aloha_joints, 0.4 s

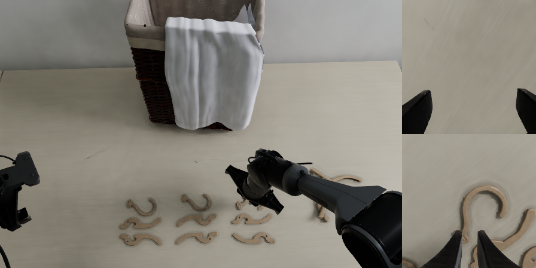R joints 35 103 -52 -1 43 76, 245 -134 50, 0 1 -100, -66 -75 0, 14. L joints 30 84 -48 1 58 88, 205 427 124, 2 2 -100, -84 -54 -2, 79. Camera -2 3 855, 48 -1 -88, 0 -100 1
[0.516, 1.462, -0.844, 0.015, 1.007, 1.536, 0.80, 0.604, 1.794, -0.904, -0.026, 0.753, 1.326, 0.14]

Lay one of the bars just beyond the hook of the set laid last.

[0.516, 1.462, -0.844, 0.015, 1.007, 1.536, 0.80, 0.426, 1.665, -0.913, -0.018, 0.883, 0.829, 0.34]
